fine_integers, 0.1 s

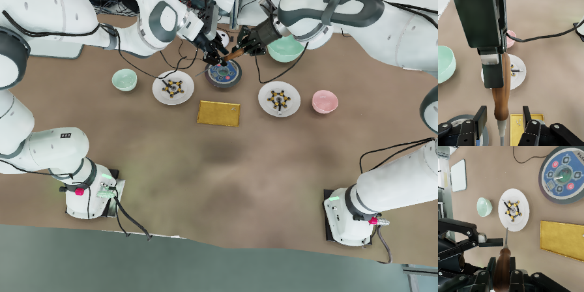R 451 -23 355, -2 71 -71, 1 -71 -71, 22. L 442 21 327, 2 -68 -73, -100 1 -4, 49. Camera -230 -12 1044, 40 3 -92, 9 -100 1
45114,-2320,35507,-23543,-235,111,2170,44165,2118,32741,17698,-18196,7399,4896

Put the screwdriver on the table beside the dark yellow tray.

45115,-2312,35502,-23537,-232,102,14,44655,1142,32565,17577,-18036,7509,4810
